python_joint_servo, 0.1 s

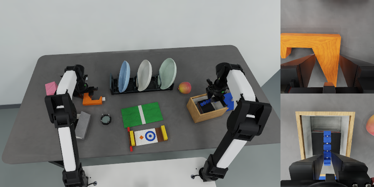R joints -13 109 93 -74 0 65, 348 -379 120, 1 0 -100, 98 22 1, 16. L joints 3 138 120 -71 1 1, 468 326 27, -1 -1 -100, -3 100 -1, 46. Camera -85 25 878, 55 -3 -83, -6 -100 -1
right.servo_j([-0.230, 1.900, 1.619, -1.284, 0.008, 1.135])
right.gripper.move(0.016)
left.servo_j([0.046, 2.413, 2.086, -1.246, 0.012, 0.023])
left.gripper.move(0.046)

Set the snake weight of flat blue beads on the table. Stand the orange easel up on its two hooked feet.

right.servo_j([-0.207, 1.870, 1.719, -1.423, 0.010, 1.128])
right.gripper.move(0.000)
left.gripper.move(0.031)
